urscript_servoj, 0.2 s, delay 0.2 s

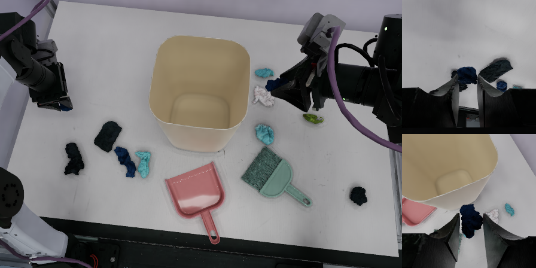R joints 11 100 107 -51 -45 -36, 403 -122 292, 36 79 -49, 91 -40 3, 33. L joints 14 116 101 -66 -1 -6, 380 399 99, 16 6 -99, 34 -94 0, 28. Camera 153 16 746, 28 2 -96, 11 -99 2
servoj([0.1905, 1.7481, 1.8607, -0.8925, -0.7869, -0.6342]) # right
rq_move(168) # right
servoj([0.2400, 2.0235, 1.7594, -1.1487, -0.0126, -0.1007]) # left
rq_move(180) # left

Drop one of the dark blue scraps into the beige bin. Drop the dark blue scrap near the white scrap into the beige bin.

servoj([0.4174, 1.6938, 1.9296, -0.7781, -0.3950, -0.2972]) # right
rq_move(183) # right
servoj([0.1890, 1.9698, 1.7796, -1.1792, -0.0299, -0.1383]) # left
rq_move(194) # left
